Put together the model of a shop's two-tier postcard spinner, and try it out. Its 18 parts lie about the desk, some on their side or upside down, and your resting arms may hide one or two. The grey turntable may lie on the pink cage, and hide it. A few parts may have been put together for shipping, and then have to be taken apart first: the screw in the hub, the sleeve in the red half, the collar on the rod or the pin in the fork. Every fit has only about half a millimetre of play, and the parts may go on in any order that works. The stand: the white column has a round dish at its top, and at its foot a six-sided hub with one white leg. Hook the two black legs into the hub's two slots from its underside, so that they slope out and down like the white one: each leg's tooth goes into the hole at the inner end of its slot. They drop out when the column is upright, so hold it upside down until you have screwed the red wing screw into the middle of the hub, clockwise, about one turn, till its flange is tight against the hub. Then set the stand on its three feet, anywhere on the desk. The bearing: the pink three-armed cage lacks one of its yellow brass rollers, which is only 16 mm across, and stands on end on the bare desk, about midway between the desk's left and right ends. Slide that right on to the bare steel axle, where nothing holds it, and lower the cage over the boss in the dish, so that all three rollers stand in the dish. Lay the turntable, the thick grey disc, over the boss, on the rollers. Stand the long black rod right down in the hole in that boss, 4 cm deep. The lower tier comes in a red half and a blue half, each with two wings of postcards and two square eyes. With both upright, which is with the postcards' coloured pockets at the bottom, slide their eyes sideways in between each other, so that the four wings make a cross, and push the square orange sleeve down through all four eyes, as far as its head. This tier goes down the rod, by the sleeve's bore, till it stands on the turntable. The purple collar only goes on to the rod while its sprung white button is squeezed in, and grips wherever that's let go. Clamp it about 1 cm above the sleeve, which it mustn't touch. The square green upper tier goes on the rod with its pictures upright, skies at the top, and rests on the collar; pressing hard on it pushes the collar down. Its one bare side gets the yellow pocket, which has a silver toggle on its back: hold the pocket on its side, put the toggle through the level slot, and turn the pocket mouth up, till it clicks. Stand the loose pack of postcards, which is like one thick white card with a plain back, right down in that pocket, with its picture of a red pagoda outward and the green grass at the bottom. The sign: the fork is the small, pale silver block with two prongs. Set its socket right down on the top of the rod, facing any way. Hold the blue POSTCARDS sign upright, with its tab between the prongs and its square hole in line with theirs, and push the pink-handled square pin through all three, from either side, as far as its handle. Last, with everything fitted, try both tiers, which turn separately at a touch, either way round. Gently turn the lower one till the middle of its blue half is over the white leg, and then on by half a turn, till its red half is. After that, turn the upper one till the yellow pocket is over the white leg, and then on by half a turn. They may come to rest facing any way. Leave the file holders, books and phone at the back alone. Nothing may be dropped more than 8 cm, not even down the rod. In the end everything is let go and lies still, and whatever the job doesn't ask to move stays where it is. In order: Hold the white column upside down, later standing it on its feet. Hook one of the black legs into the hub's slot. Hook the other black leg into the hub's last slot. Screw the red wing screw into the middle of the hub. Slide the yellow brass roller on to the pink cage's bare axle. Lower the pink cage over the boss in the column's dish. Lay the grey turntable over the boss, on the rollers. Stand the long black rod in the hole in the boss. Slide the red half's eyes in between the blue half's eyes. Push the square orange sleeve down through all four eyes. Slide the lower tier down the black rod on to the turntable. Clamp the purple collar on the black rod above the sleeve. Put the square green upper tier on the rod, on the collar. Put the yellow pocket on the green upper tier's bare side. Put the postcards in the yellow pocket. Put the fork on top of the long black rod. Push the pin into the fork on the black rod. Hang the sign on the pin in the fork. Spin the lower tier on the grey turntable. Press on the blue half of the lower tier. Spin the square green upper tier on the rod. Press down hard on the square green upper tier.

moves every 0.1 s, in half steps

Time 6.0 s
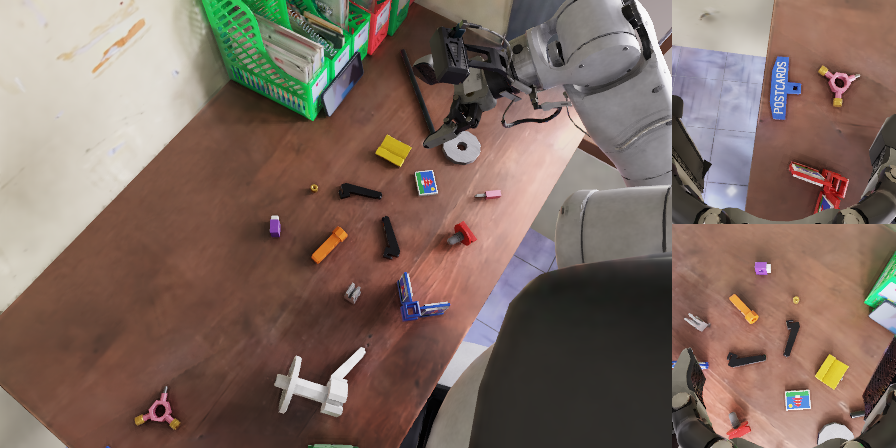C569 R531645350418557498495497600121e627649301 L426676209431561540548496588121e537669158

L500470500
L500440500
L496448500
L496478500
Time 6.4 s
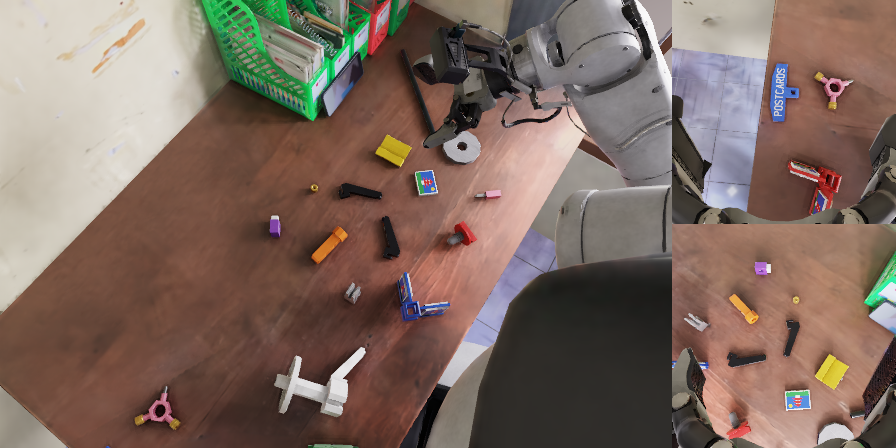C569 R531645350418557498495497600121e627649301 L427669210431561540548496588121e534670159

hold
hold
L506508506502502496500e501500497
L525528529507508489500e505498490
L553556556514514477500e512496478
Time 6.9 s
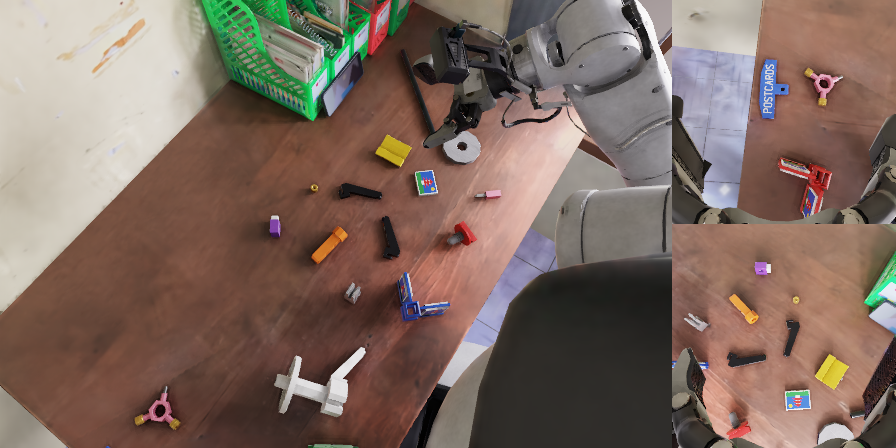C569 R531645350418557498495497600121e627649301 L430672214436562545550489586121e535669157

L587580576520520464500e519494470
L614594582523524453500e523492465
L636598581522524444500e524490462
L653598573522522440500e524488459
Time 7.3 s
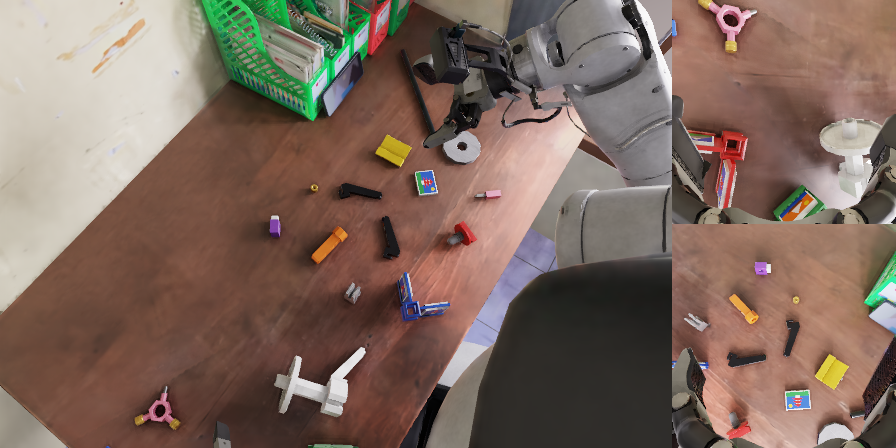C569 R531645350418557498495497600121e627649301 L454689231468569565554456572121e539668151

L662588560519520439500e526486458
L658576544514516439500e524486462
L640556529511512446500e520486467
L608540516507508458500e515488474
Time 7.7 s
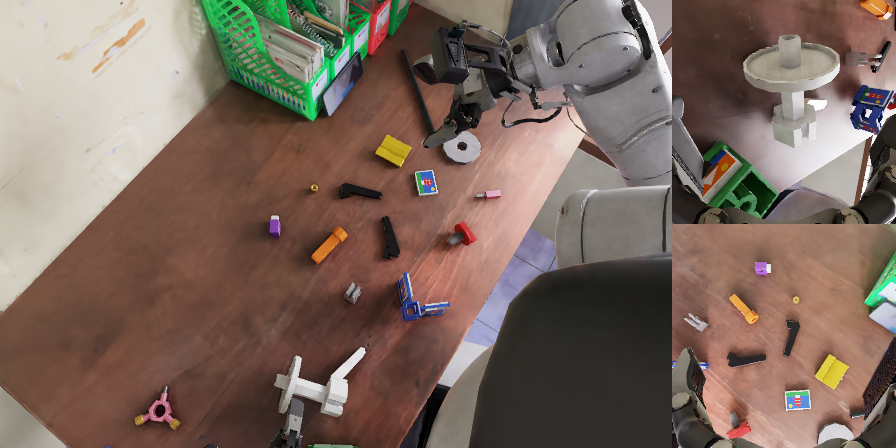C569 R531645350418557498495497600121e627649301 L483702239503567574537430561121e543665144

L567524506503504475500e509492485
L529512501500502488500e505496492
L509504499
hold
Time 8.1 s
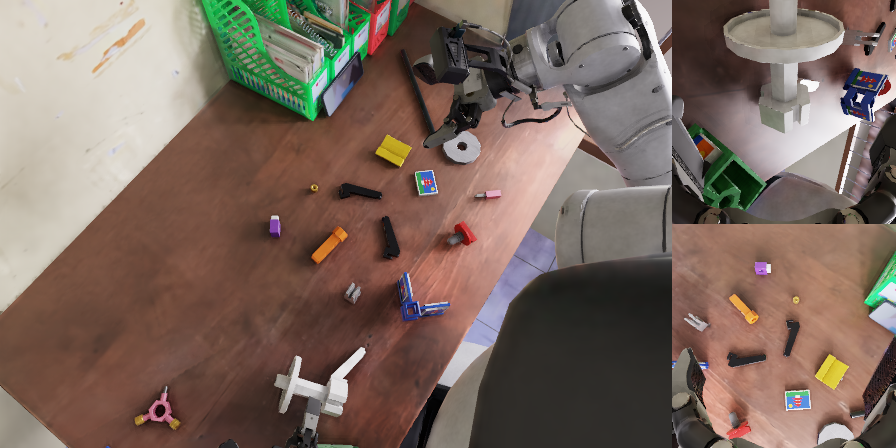C569 R531645350418557498495497600121e627649301 L488705240509566575532427560121e544665142

hold
hold
L503502501500500500460
L502502499501500502460
L500502500501500502460
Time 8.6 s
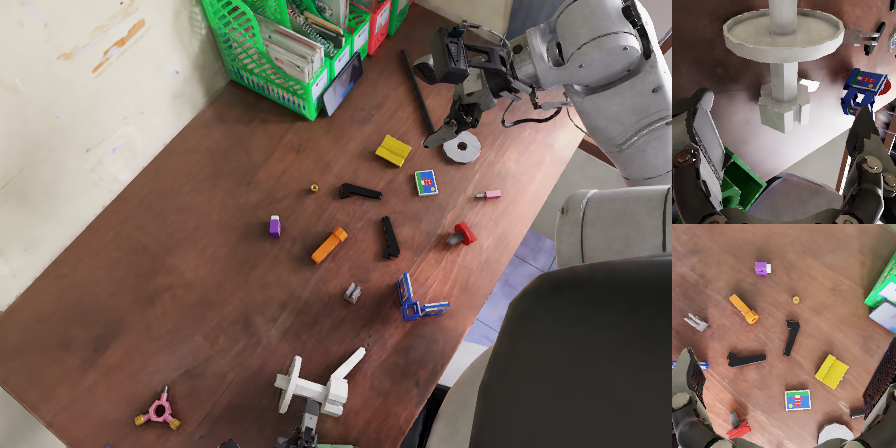C569 R531645350418557498495497600121e627649301 L489705240509566575532427560084e544664142

L502502499500500500461
L502500499501500502473e493496485
L501502497501500502487e492494484
L501504497
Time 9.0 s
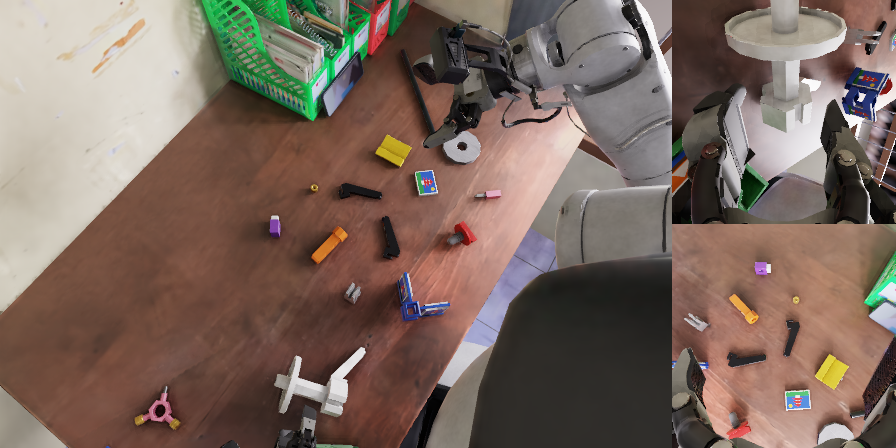C569 R531645350418557498495497600121e627649301 L489705239509566575533427560051e543664141

hold
L503514517
L504528533
L506534544
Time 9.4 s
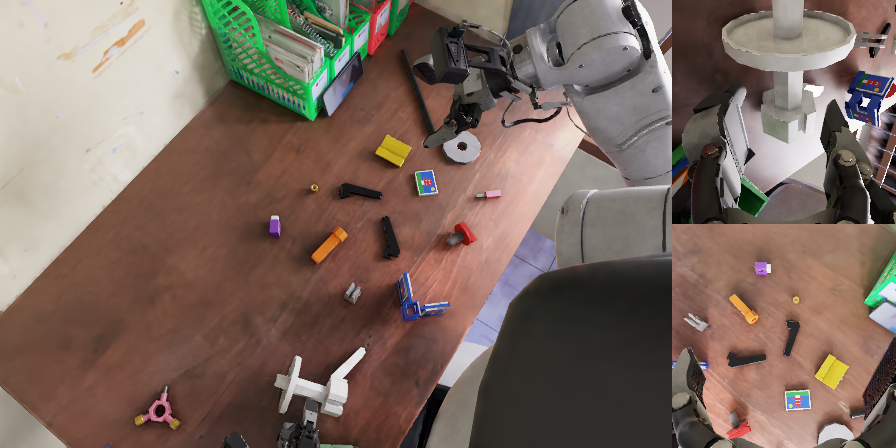C569 R531645350418557498495497600121e627649301 L489709243509566575533427560051e542665143

L504534545
L506534544
L505534542
L503524531
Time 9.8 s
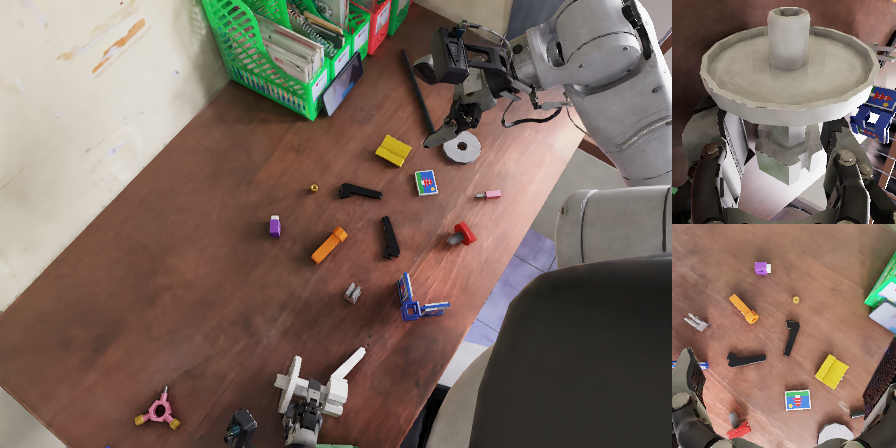C569 R531645350418557498495497600121e627649301 L490716251509566575533427560051e541667148

L501512521
L500506512
L501504509
L499502506501500502460
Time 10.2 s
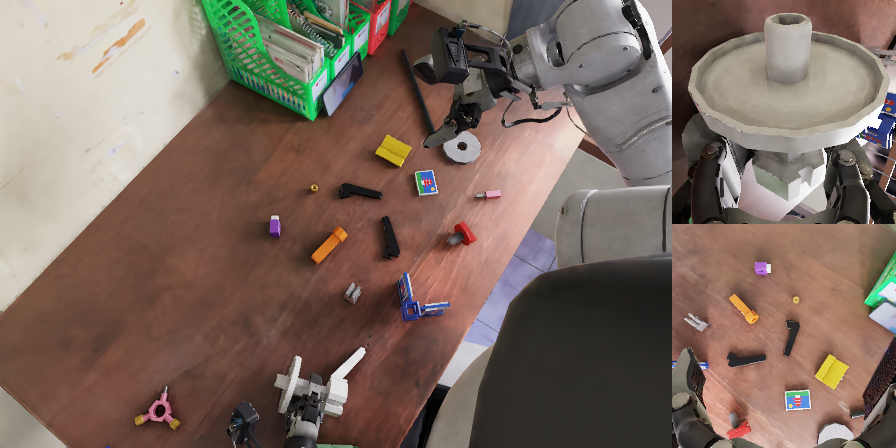C569 R531645350418557498495497600121e627649301 L491717253509566575533427560045e541667150

L498498504501500502460
L498498501501500502461
L498500501500500500473
L498500501500500500473
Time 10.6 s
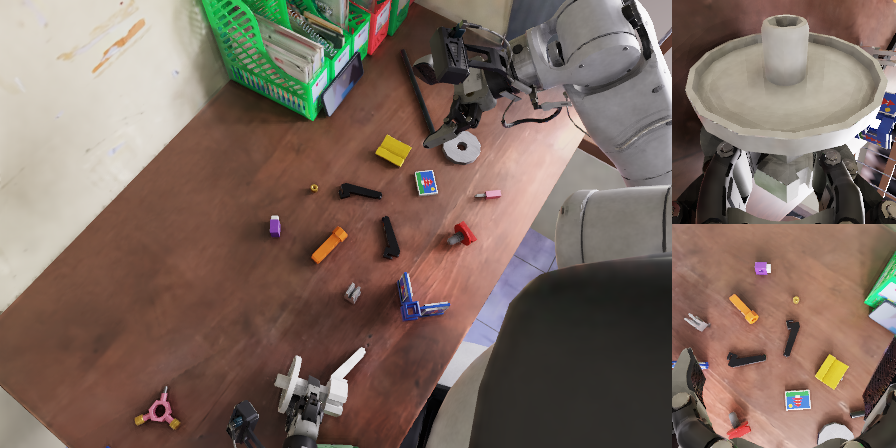C569 R531645350418557498495497600121e627649301 L491717253509565575533427560028e541667150

L498500501500500500473
L500452500
L500404500
L498422504
L494472501
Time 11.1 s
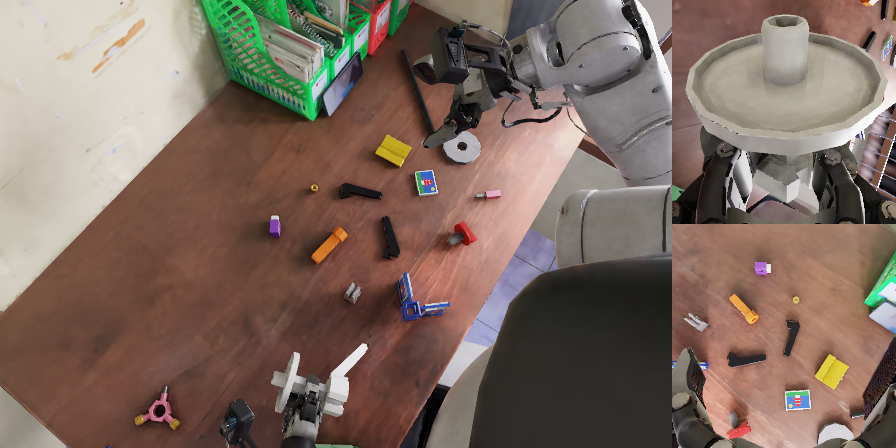C569 R531645350418557498495497600121e627649301 L491705254509565575533427560028e540667149

hold
hold
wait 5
R494504499497500499500e500498504
R482514497493500497500e499496517
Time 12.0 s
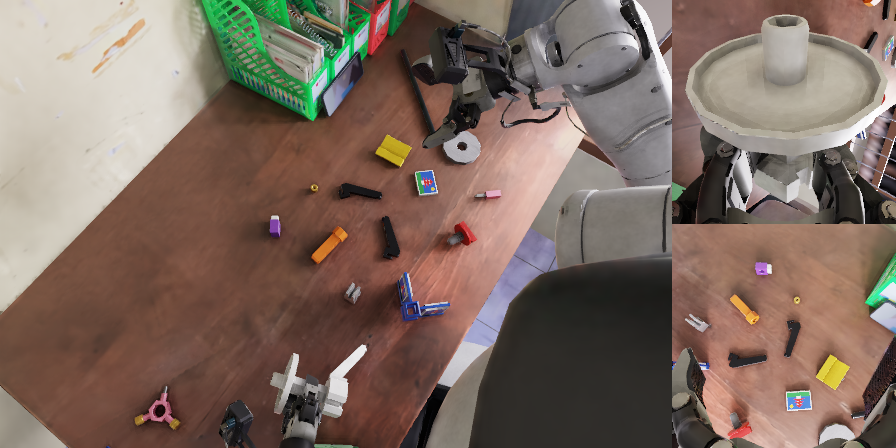C569 R530645350418558497495498600121e626649302 L490706253509566575533427560028e540667149

R462528495486500492500e495490534
R447546490478500488500e492484552
R435562486477500481500e486478565
R431580484477502474500e481472573
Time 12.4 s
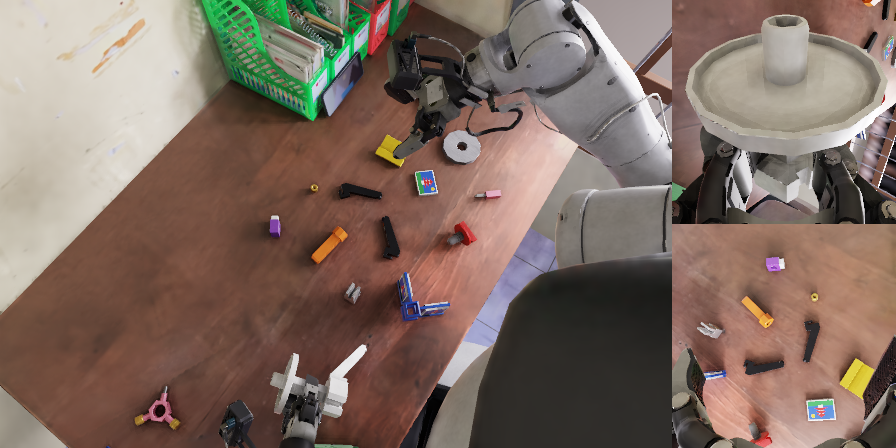C569 R519656349425565490499514599121e625645312 L490705253509565575533427560028e540667149

R436596480478504469500e475466578
R446614481484506463500e473460578
R466626486491508459500e469456575
R486630492499510456500e467454572
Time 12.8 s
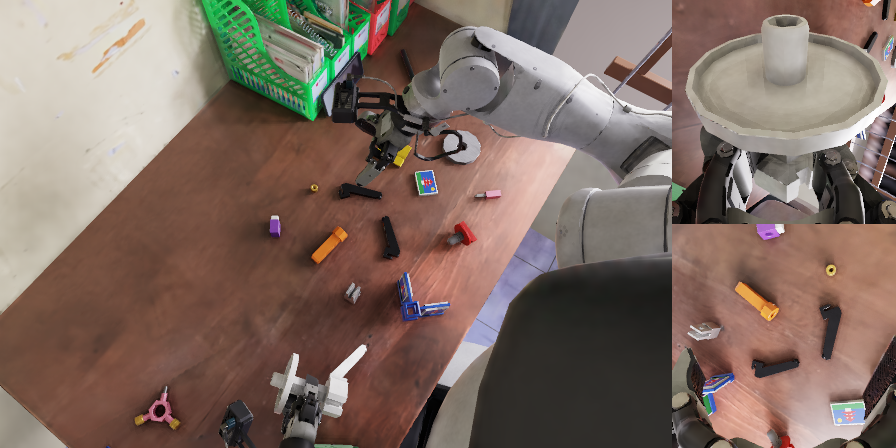C569 R510680347443581488512522597121e619638326 L490705253509565575533427560028e540667149

R507626503508512455500e465452566
R523616514514510458500e465454557
R534600524517508463500e468456548
R538580528519506470500e472462538
